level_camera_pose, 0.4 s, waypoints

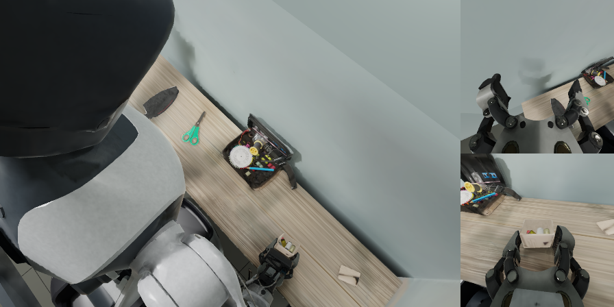R 170 943 49, 55 27 79, 82 0 -57, 68. L -286 638 714, 90 25 35, 36 1 -93, 121. Camera 994, 0 94 35, 100 0 0
R542736262555527579582500443068 L428660429590525535536501407121

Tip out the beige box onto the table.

R541733266535548580592500460056
